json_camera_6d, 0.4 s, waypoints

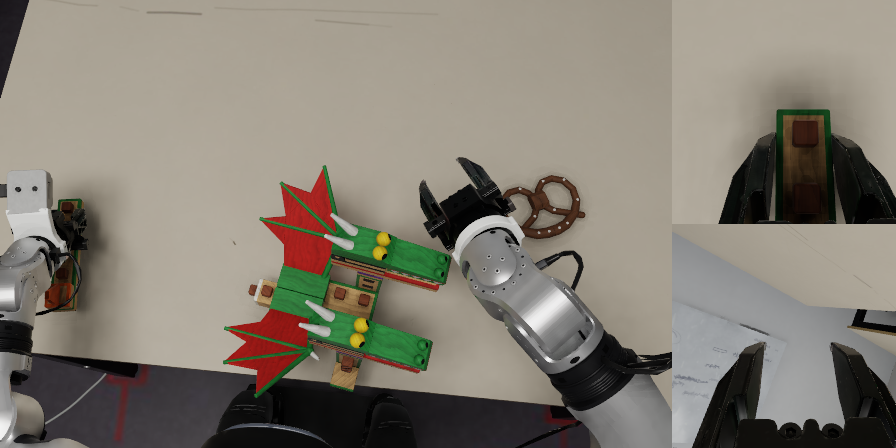R 115 -50 685, -22 -60 77, -82 54 19, 40. L -376 -14 910, -6 -42 91, 100 -4 5, 31. Camera 919, 0 -30 -95
{"right": {"position": [0.115, -0.050, 0.685], "rotation": [0.530, 0.586, 0.613, -0.819, 0.542, 0.191], "gripper": 0.040}, "left": {"position": [-0.376, -0.014, 0.910], "rotation": [-0.019, -0.908, -0.419, 0.998, -0.043, 0.048], "gripper": 0.031}}

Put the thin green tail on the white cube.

{"right": {"position": [0.115, -0.050, 0.685], "rotation": [0.531, 0.586, 0.613, -0.819, 0.541, 0.192], "gripper": 0.040}, "left": {"position": [-0.300, -0.008, 0.890], "rotation": [0.371, -0.849, -0.378, 0.903, 0.424, -0.066], "gripper": 0.000}}
